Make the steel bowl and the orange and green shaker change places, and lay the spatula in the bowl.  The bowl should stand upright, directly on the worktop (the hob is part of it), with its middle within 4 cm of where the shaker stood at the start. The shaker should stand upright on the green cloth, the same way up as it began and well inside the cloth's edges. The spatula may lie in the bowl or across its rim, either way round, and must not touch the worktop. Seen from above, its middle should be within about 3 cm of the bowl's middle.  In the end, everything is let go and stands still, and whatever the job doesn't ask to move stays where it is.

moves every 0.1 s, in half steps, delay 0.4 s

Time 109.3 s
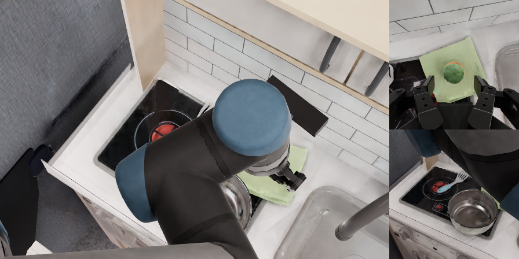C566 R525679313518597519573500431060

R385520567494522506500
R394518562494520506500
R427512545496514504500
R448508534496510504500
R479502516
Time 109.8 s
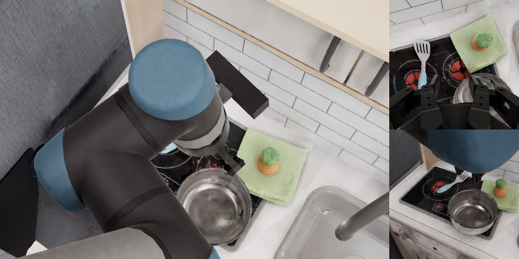C566 R502676321516598513564500423045

R491502509
hold
hold
hold
hold
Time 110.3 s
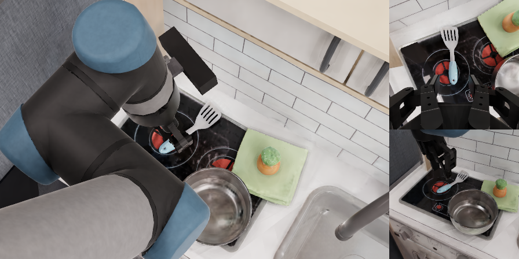C566 R492677328514599510558500419045

R502520502500500500492
R502540504500500500492
R502562504500498500492
R502568504
R502560502
R502546502
R500524500
R500512500
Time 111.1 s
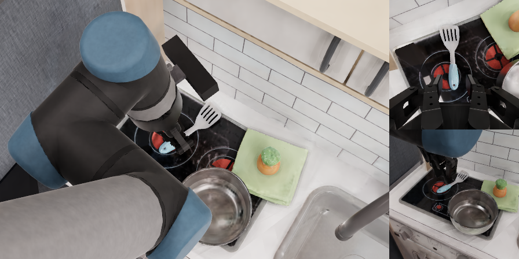C566 R492686329514598510559500419037

hold
hold
hold
hold
R498500498500498500463
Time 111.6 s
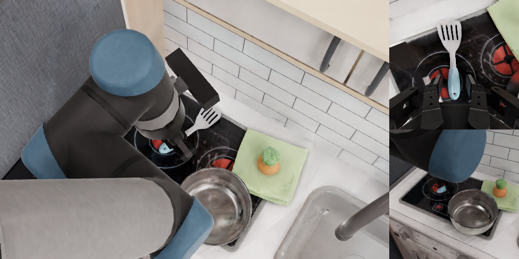C566 R493692329514598510559500419037

R498500498500498500463
R500498498500500500463
R500498500500500500478
R500488500500500500482
R498478500500500500482
R494448496500500500482
R489428493
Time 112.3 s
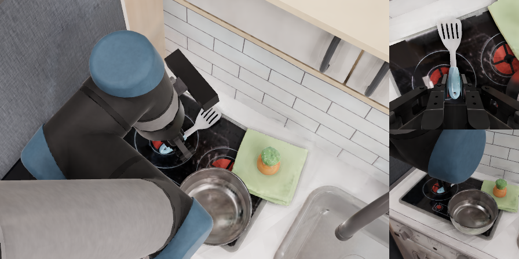C566 R493692329514599510559500419018

R496400472496500504490
R504392452493500511490
R524408416484500523490
R537432397478500530490
R541460379475500536490
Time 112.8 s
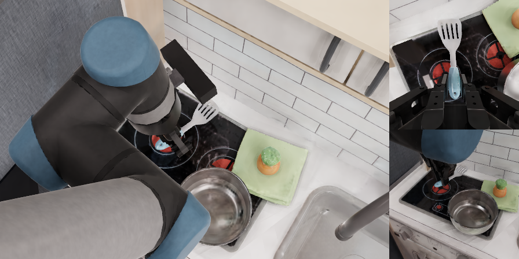C566 R491681327513599509559500420018

R537470375475500536490
R528502392475500536490
R522524414474500534490
R511540457482500523490
R507538481489500515490
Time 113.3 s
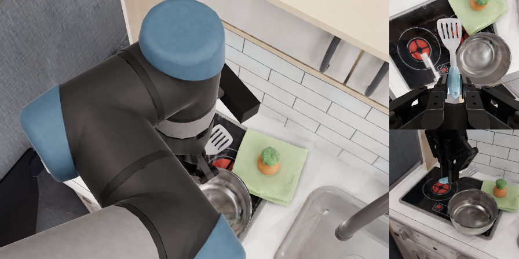C566 R497667304489599493559500419018

R502522500496500504490
R502508500
hold
hold
hold
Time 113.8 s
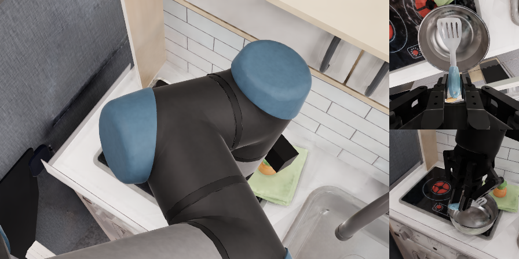C566 R500673293472594480559500419018

R500510500
R500522500
R498534500
R498538500
R496530500
R498522500
R496510500498500502518
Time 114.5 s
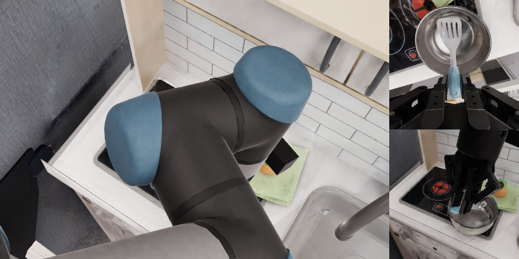C566 R500677293473594480559500419018

R496506500498500502518
R496502498500500502518
R498500500500500500512
R500500500
hold
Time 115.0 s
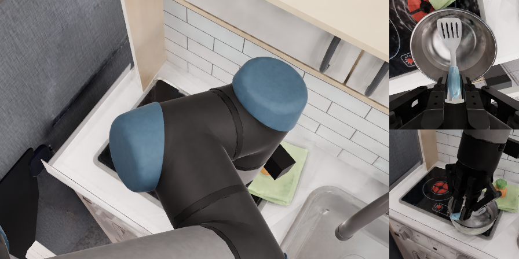C566 R500680293472594480559500419030

hold
hold
R500482500
R500464500
R495428510511500487540
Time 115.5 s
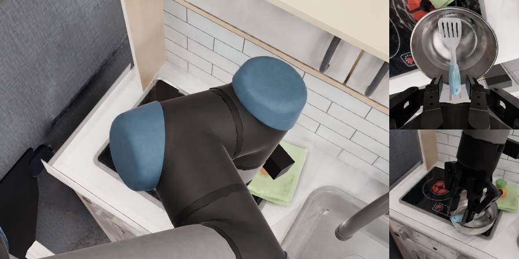C566 R500680293472594479559500419036

R492406523520500474540
R487398535529500460540
R483406539531500456537
R484434531525500464525
R488454523518500475513
R493482511509500489500
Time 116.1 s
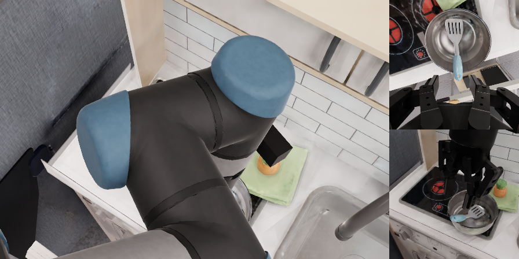C566 R499665296485598489559500419060

R494492504504500496500
hold
hold
hold
hold
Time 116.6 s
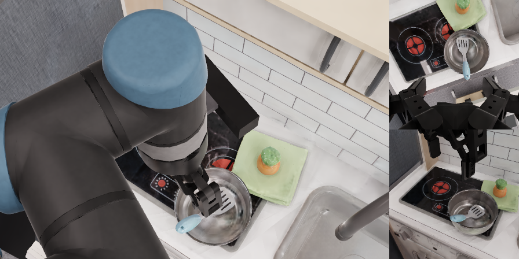C566 R496655301503600502559500419085

hold
hold
hold
hold
hold
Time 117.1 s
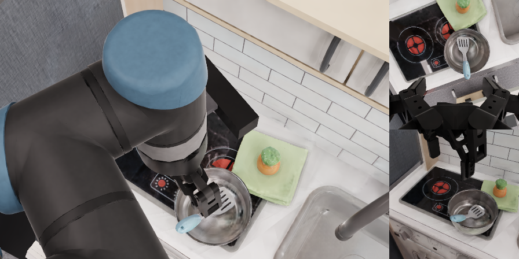C566 R496655301503600502559500419085

hold
hold
hold
hold
hold
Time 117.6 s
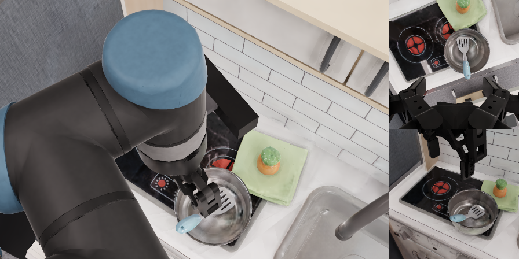C566 R496655301503600502559500419085

done
